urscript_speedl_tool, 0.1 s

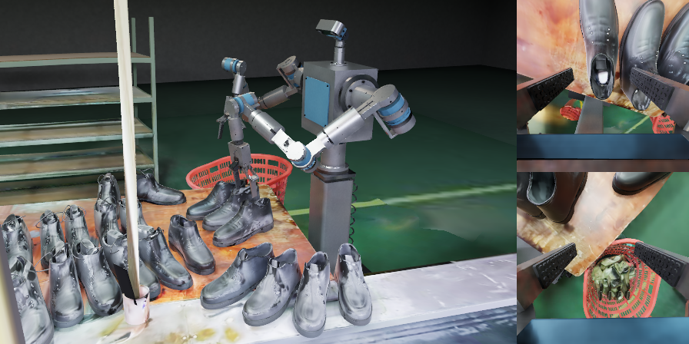R -145 643 2172, -19 98 -11, -82 -10 56, 92. L -46 716 1717, 13 98 11, -62 -1 78, 91. Camera 887, 0 34 94, 100 0 0

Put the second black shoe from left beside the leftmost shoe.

speedl(in_tool([0.000, 0.000, 0.000, 0.00, 0.00, 0.00]), a=5) # right
rq_move(3) # right
speedl(in_tool([-0.015, -0.002, 0.176, 0.03, 0.02, 0.00]), a=5) # left
rq_move(0) # left
